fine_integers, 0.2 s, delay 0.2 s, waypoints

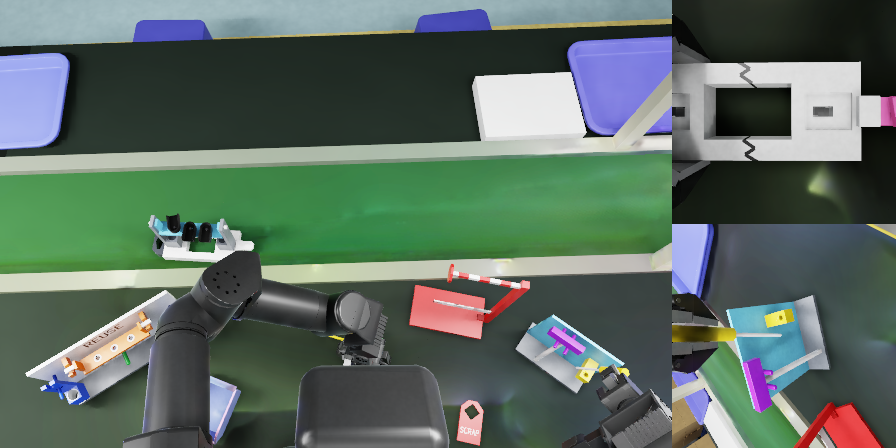R 191 -473 242, 53 -25 -81, 69 69 23, 15. L 253 -18 0, -8 2 -100, 26 96 -1, 80. Camera 76 23 1252, 38 2 -92, 1 -100 -2
19099,-47286,24176,10439,22876,-164,1499,25331,-1782,-11,-4092,-30312,-89,8013

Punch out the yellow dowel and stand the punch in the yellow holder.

19941,-48137,24419,4240,24857,-1178,0,24945,-1400,-518,-4132,-30278,-213,3863
